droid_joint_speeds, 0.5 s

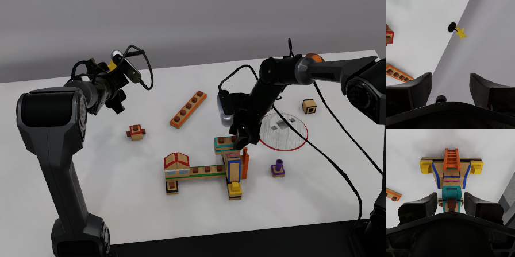R joints 29 110 -71 26 49 -75, 294 -42 151, 0 34 -94, -100 0 0, 44. L joints -6 97 -50 24 -10 36, 450 254 226, 82 -15 -56, 56 45 70, 53. Camera -489 151 1047, 68 -7 -73, -11 -99 0

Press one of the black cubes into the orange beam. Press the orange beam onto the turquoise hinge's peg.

[-0.10, -0.03, -0.08, -0.05, 0.05, 0.23, 0.56, -0.13, 0.41, -0.53, -0.28, 0.35, -0.11, 0.46]
